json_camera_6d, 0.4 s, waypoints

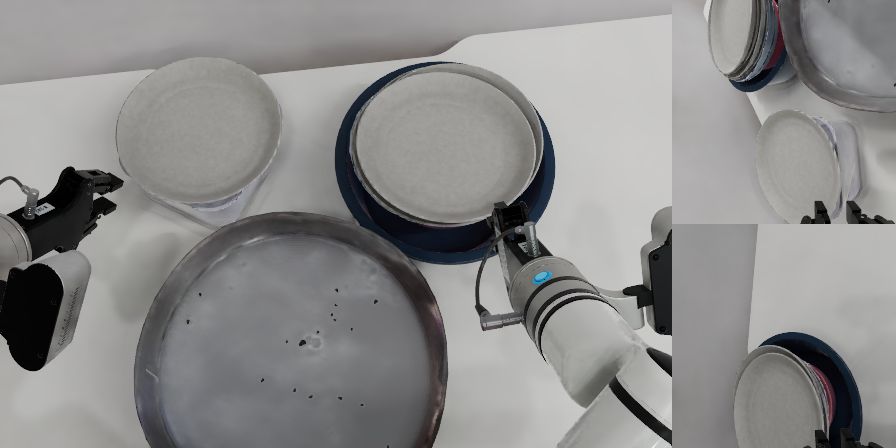R 152 9 767, -6 -30 95, 22 93 31, 15. L -225 -29 817, 37 -34 87, -36 80 47, 21. Camera 939, 0 -33 -95
{"right": {"position": [0.152, 0.009, 0.767], "rotation": [0.973, -0.231, -0.008, 0.223, 0.925, 0.307], "gripper": 0.015}, "left": {"position": [-0.225, -0.029, 0.817], "rotation": [0.855, 0.488, -0.174, -0.363, 0.804, 0.470], "gripper": 0.021}}

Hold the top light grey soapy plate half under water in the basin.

{"right": {"position": [0.147, 0.002, 0.794], "rotation": [0.972, -0.236, -0.010, 0.227, 0.922, 0.315], "gripper": 0.015}, "left": {"position": [-0.225, -0.029, 0.817], "rotation": [0.855, 0.489, -0.174, -0.364, 0.804, 0.470], "gripper": 0.019}}
